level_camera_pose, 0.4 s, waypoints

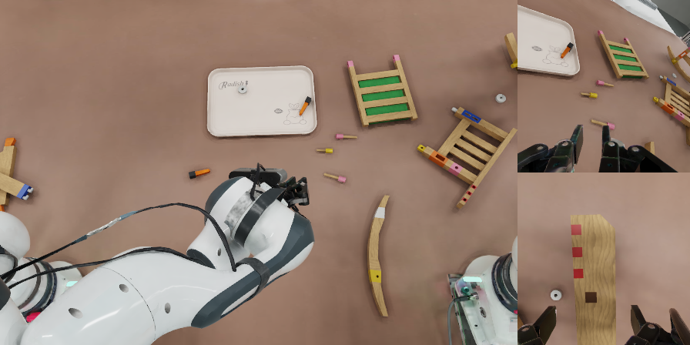R 749 844 691, 1 100 -3, 93 0 37, 80. L 71 889 303, 52 59 61, 83 -51 -22, 21. Camera 1034, -2 94 35, 100 2 0
R687711423501600497593500537080 L518722326552559561583449478021

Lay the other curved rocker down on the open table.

R687698423501600496593501537080 L518722326552559562583449478021
